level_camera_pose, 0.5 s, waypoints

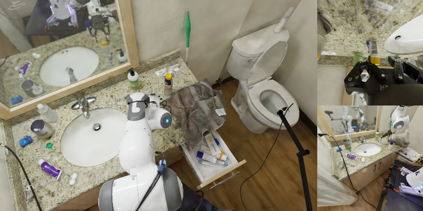R -136 1041 519, -48 70 53, -76 -3 -65, 65. Camera 1143, -1 89 46, 100 1 0
R466760380452570553424497435065

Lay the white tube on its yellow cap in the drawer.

R464768387456571554422500437064
